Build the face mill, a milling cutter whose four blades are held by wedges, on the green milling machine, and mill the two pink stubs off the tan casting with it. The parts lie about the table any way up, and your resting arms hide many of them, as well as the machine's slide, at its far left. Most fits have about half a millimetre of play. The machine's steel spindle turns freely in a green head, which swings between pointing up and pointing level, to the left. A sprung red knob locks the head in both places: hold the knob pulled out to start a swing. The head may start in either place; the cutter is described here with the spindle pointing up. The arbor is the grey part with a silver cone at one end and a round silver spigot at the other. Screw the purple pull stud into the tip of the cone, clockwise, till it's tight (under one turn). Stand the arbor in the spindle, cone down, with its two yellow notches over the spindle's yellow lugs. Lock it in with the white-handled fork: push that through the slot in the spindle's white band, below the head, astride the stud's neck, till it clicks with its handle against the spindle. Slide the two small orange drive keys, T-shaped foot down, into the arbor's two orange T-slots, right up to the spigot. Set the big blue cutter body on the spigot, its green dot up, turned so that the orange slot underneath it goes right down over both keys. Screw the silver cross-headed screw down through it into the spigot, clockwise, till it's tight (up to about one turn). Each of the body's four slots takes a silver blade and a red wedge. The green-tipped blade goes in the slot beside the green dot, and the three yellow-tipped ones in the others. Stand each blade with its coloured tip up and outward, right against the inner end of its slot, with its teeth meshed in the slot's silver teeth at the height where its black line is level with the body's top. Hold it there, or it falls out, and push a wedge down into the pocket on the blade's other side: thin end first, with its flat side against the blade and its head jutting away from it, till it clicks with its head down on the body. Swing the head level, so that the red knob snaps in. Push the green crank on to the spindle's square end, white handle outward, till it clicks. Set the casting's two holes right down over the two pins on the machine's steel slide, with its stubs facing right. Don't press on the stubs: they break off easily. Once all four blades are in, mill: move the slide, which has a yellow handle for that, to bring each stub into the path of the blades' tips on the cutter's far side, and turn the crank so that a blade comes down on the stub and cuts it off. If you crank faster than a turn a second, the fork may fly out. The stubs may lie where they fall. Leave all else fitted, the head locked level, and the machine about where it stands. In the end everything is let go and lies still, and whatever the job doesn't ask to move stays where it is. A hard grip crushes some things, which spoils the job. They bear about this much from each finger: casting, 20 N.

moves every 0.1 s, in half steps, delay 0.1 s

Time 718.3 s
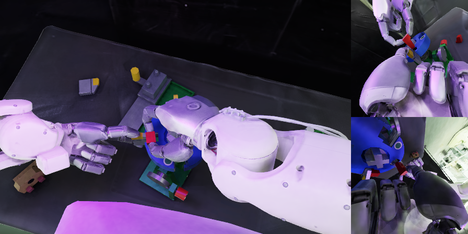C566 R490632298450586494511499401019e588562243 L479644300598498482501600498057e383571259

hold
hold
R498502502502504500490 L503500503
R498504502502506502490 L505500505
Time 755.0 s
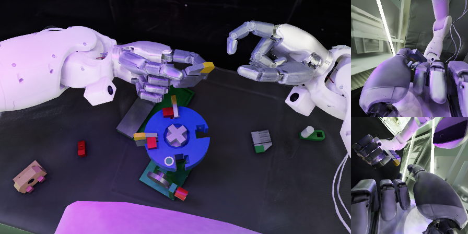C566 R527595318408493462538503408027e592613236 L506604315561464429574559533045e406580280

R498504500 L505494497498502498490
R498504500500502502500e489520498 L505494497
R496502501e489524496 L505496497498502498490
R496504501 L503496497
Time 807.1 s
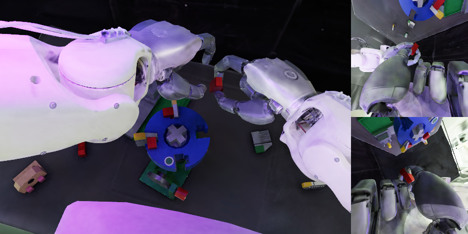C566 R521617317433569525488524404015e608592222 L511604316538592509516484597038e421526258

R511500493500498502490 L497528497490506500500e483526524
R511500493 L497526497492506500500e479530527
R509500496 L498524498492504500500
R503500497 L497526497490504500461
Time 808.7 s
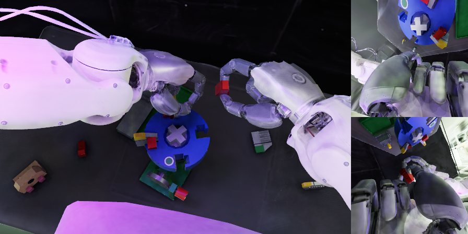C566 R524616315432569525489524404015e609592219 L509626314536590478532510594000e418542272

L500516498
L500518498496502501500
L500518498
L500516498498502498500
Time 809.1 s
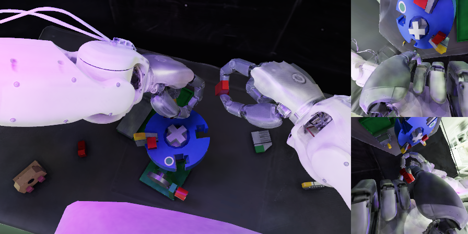C566 R524616315432569525489524404015e609592219 L509631313535590473534514593000e419544274

L498512500
L498512500498502500500
L500510500
L500510498498500500500
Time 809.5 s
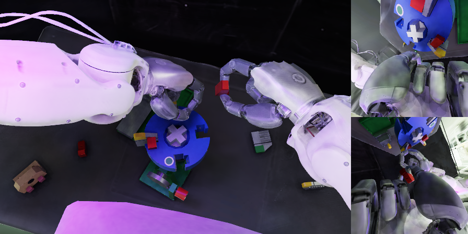C566 R524616315432569525489524404015e609592219 L509633313535589471535516592000e420545275

L500510500
L500508500498502500500
L500508500
L498508500
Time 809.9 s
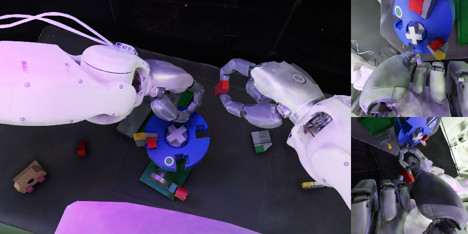C566 R524616315432569525489524404015e609592219 L509635313535589470536517592000e420546276

L498508500498500498500
L500506500
L500506498
L500506500498502500500
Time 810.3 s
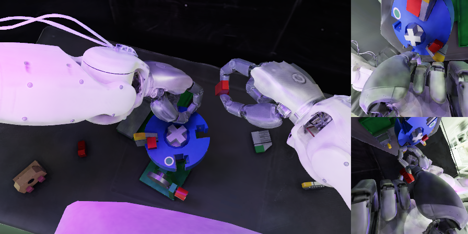C566 R524616315432569525489524404015e609592219 L509637313535588469536518592000e420547277

L500508500
L500508498
L500508500
L500506500
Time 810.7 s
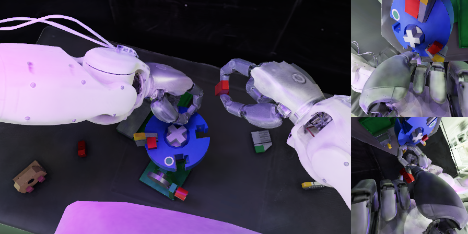C566 R524616315432569525489524404015e609592219 L509638313534588468537519591000e421548277

hold
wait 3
L500504500
L500506500
L500506500
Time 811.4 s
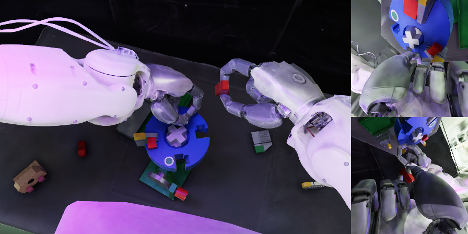C566 R524616315432569525489524404015e609592219 L509639313534588468537519591000e421548277

L500506500
L500506500
L500506500
L500506500
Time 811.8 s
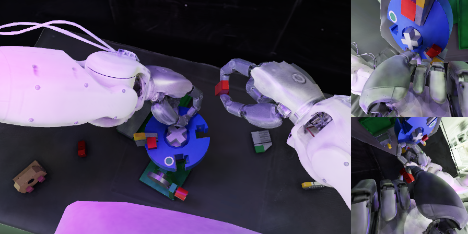C566 R524616315432569525489524404015e609592219 L509640313534588468537519591000e422549278

L500506500
L500506500
L498506502
L498508500
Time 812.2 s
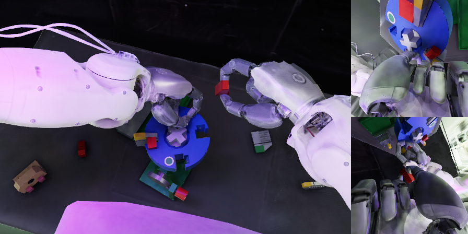C566 R524616315432569525489524404015e609592219 L509642313535588468537519591000e422550278

L500508500
L500500500
L500500500500500500500
hold
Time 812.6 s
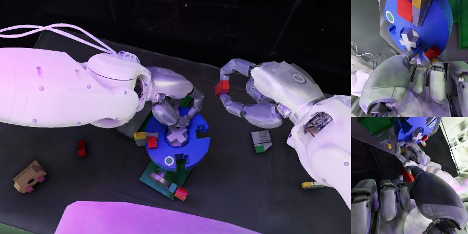C566 R524616315432569525489524404015e609592219 L509642313535588468537518591000e422550279

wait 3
L498504498
L496504499498500502500
L501504496
L506504492
L508504490
L506504490
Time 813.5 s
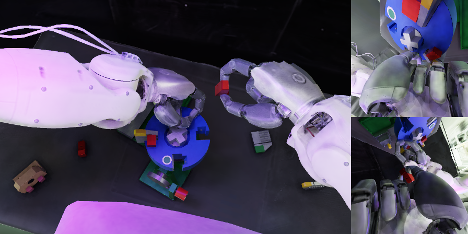C566 R524616315432569525489524404015e609592219 L511642312535588468537518591000e423550279

L504504491
L504504491
L504504491
L502504491
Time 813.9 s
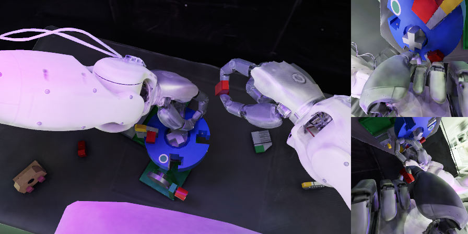C566 R524616315432569525489524404015e609592219 L512642311535588468537518591000e424550279

L502504491
L502504491
L501504494
L501504494
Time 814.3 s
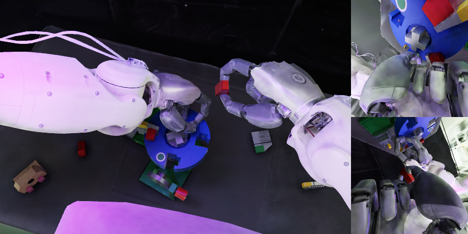C566 R524616315432569525489524404015e609592219 L513642310535588468537518591000e424550279

L500504492
L500504492
L500504492
L500504490
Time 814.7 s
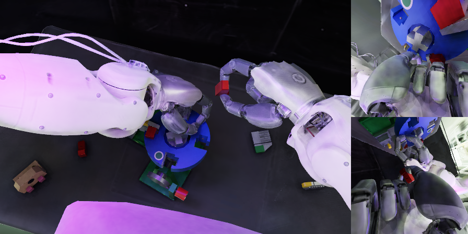C566 R524616315432569525489524404015e609592219 L514642309535588468537518591000e424549279

L500504490
L500504492
L499504494
L497504497
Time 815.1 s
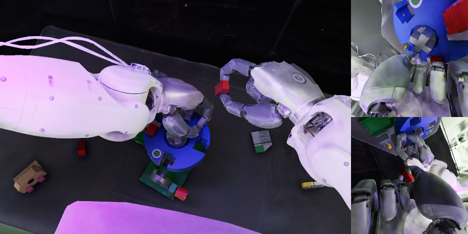C566 R524616315432569525489524404015e609592219 L514642307535588468537518591000e425549279

L497504497
L497504497
L498504498
L498504498
L498504498
L496504499
L496504499
L498484498
L498464498
L500474502
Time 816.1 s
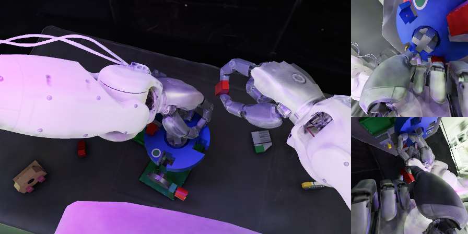C566 R524616315432569525489524404015e609592219 L514641306534588467537519591000e424548278

L498494500
hold
hold
hold
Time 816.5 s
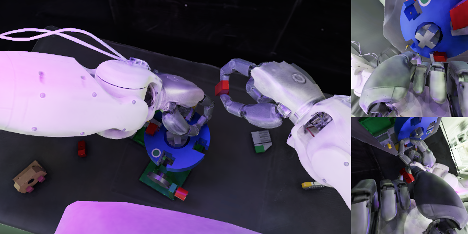C566 R524616315432569525489524404015e609592219 L514637306534588467537519591000e423547277

R498496498504500507490 L493490506494502501500
R495494495507500513490 L487480507488506501500
R495494495507500513490 L485476507485506499500
R493492495508500510490 L485478507486506501500
R493494495507500511490 L487480507488506501500
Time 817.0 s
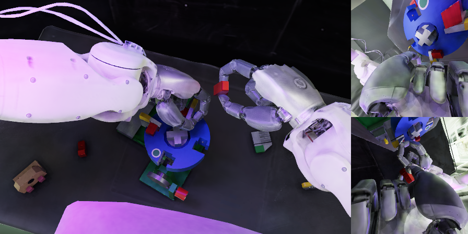C566 R523615315427563528487527405015e609593218 L512634308533585460540526588000e421547276

R495494495507500513490 L487480505487506499540
R492492494509500512490 L485478505483506498540
R492492494509500512490 L485476505483504496527
R492492494509500514490 L484478503483504496507
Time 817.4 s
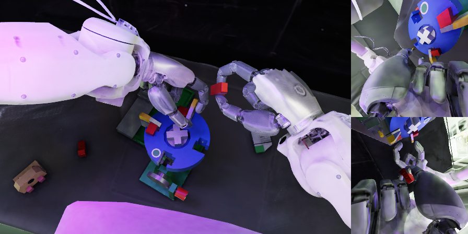C566 R522614314421553532484532407015e610595216 L508629309531580448545536582037e420547276

R495494497506500509490 L490486502489502498500
R493494495507500511490 L490486500487498495500
R488488492513500520490 L485480499479496490500
R488490490513500520490 L485482499479496490500
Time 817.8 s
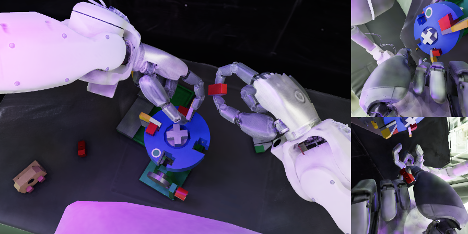C566 R520612312417542535480536409015e609598216 L505625310533572439546544577041e417548276

R488488490513502522490 L487482495475494487500
R483484489518502527490 L486480491470490484500
R481484488519500529490 L488480490471486482500
R483484487517500529490 L488482490471486482500
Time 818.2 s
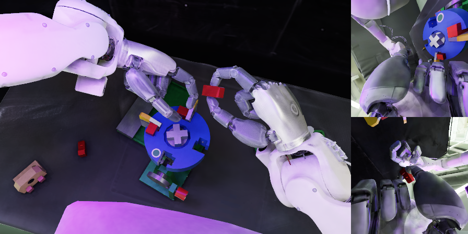C566 R517609310411521540472543414015e608603216 L502621309544554429547554570041e413551276

R483484487519502529490 L485482489469486482500
R481484488519502529490 L487482489471486482500
R481484488519500529490 L488482490471486482500
R483484487519500529490e464570502 L486482491469486482500
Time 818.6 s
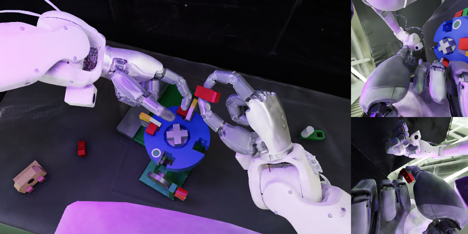C566 R514605308410496542461547421015e604611219 L500618306558531425548562562041e406555274

R488492492510500516490e474558492 L485482489469486482500
R496502499 L487482489471486482500
L488482490471486482500
L488482490471486482500
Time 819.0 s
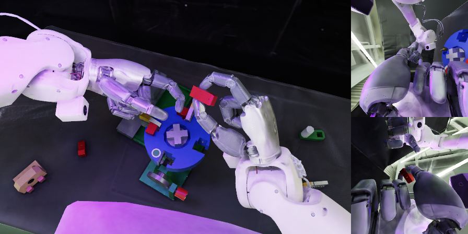C566 R512603307411484542456548424015e600620218 L497614304568505427551568552041e400559272

Re491522486 L487482489471486482500
Re490528484 L485482489471484482500
L486482491471484482500
L488482492471486482500
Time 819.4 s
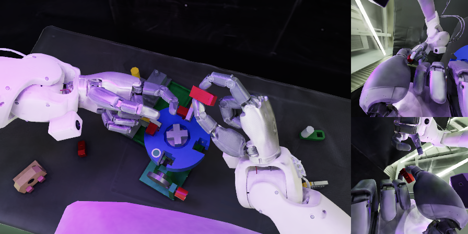C566 R512604307411484542456548424015e599622217 L494610301575480437555572543041e395562269

L491486496469486482500
Re488528484 L494490499471484482500
Re486530483 L501496506472482484500
L505502515472480486500
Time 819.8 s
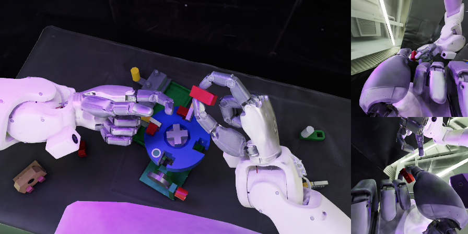C566 R512603307411484542456548424015e598624216 L492608300577457453560572533041e391566267

L508506517479486488500
L512508516486490493500
L511508514488490494500e501520506
Re487524487 L509506512491492496500e497522503
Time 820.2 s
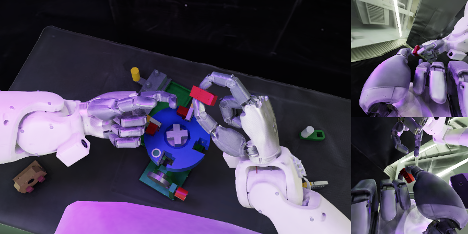C566 R512603307411484542456548424015e597625215 L494609304578446469563572529041e392568269

Re486524485 L507508511491492496500
L504504507495496497500
L507500505496498499500
L509498504496496499500
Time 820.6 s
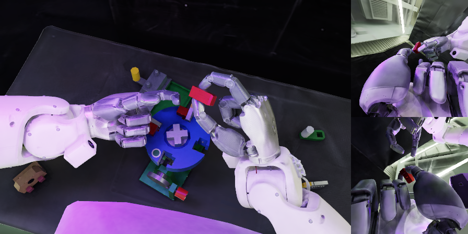C566 R512604307411484542456548424015e596628214 L496610306578442475563572528041e393571270

L511500502498498498500e498512500
Re489518488 L509498504497498497500e498516500
Re487520489 L507502505496496499500
L507500505
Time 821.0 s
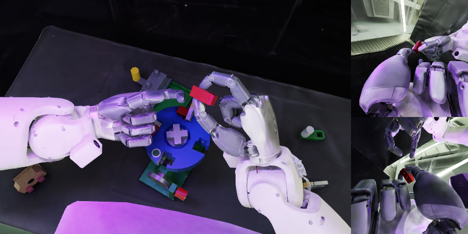C566 R512603307411484542456548424015e595630213 L498610306577440478563572528041e393573271

L507498503498498498500
L507498503
L507500503498498498500
L505500503e496512499
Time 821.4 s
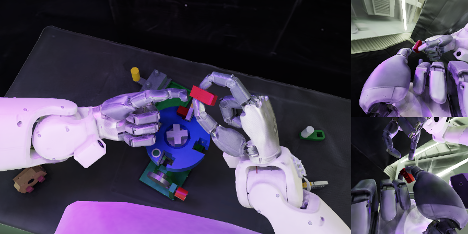C566 R512603307411484542456548424015e594630213 L499610307577440480563572527041e394573271

Re492514492 L505498503498498498500e495514497
Re490514492 L505500503
L507500503498498498500
L507500503498496498500
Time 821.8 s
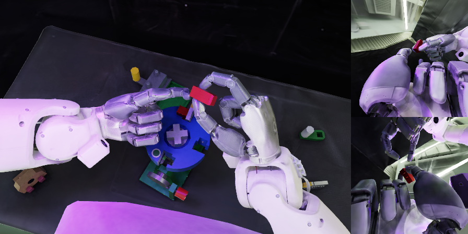C566 R512604307411484542456548424015e593632212 L500610307577438482564572527041e393575271

L507498503
L505498503498498498500
hold
hold
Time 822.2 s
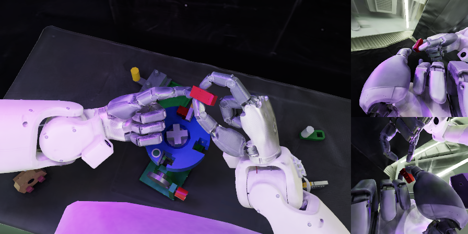C566 R512603307411484542456548424015e593632212 L502609308577438485564572527041e394575272

hold
hold
L516490498500502502500
L532480495501502504500
L531478493
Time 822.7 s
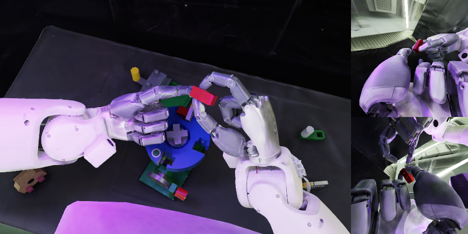C566 R512603307411484542456548424015e593632211 L504608308577438484563572527041e395574273

L525482494
L518488496
L511492495
L506496499500500500460e496508499
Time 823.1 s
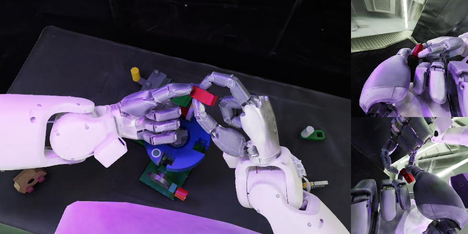C566 R512603307411484542456548424015e593632211 L509605307577439484563573527041e397573274

L502498500500500500460e495508497
L498502500498500500483
L500502500498500500483
L500502500500500500482
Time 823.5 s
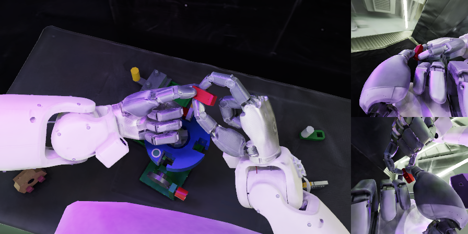C566 R512604307411484542456548424015e593632211 L509604307577439484563573527021e397573274

hold
hold
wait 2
R500498500500500500522
R500498500500500500522
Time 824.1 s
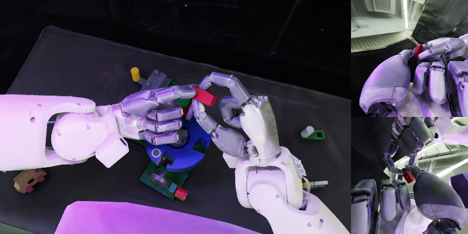C566 R512604307411484542456548424015e593632211 L509604307577438484563573527021e397574274

R500500500500500500515
hold
hold
hold
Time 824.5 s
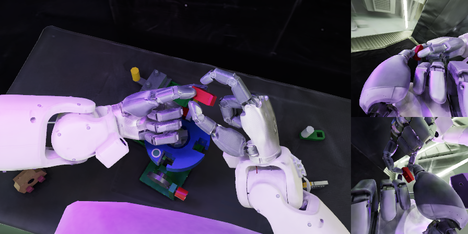C566 R512603307411484542456548424031e593632211 L509604307577439484563573527021e397574274

hold
R511502493
R522504489
R524506488
R524506488
R526504488
